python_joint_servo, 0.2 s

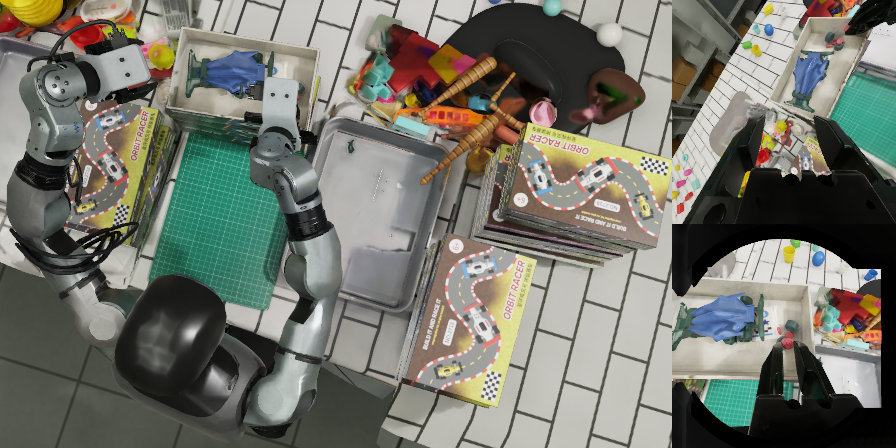R joints -113 -14 32 52 96 64 -48, 423 46 185, 70 22 -68, 29 -96 -1, 12. L joints -124 77 -67 28 -21 49 -80, 368 247 276, 63 -29 -72, -70 -61 -37, 55. Camera 143 -160 1256, 13 5 -99, 41 -91 0
right.servo_j([-1.980, -0.250, 0.565, 0.900, 1.674, 1.122, -0.837])
right.gripper.move(0.012)
left.servo_j([-2.168, 1.340, -1.174, 0.494, -0.365, 0.852, -1.391])
left.gripper.move(0.055)

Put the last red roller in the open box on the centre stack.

right.servo_j([-1.992, -0.235, 0.590, 0.931, 1.640, 1.113, -0.787])
right.gripper.move(0.000)
